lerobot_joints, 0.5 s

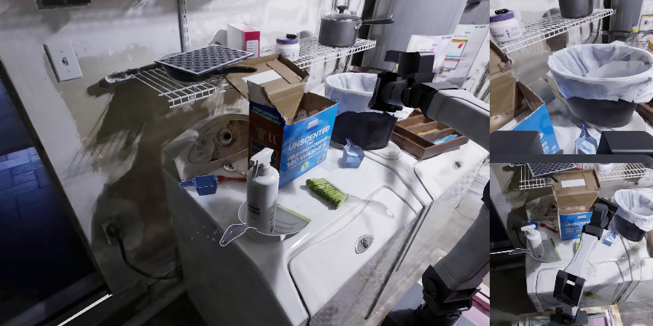R joints -29 87 87 -18 10 9, 398 -245 284, 74 -60 -30, -65 -75 -10, 17. Camera 17 535 610, 65 -50 -57, -61 -79 1
{"j1.pos": -29.0, "j2.pos": 86.8, "j3.pos": 87.5, "j4.pos": -18.3, "j5.pos": 9.6, "j6.pos": 9.3, "grip.pos": 23}

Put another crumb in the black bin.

{"j1.pos": -18.8, "j2.pos": 89.9, "j3.pos": 94.5, "j4.pos": -42.0, "j5.pos": 26.2, "j6.pos": 34.1, "grip.pos": 23}
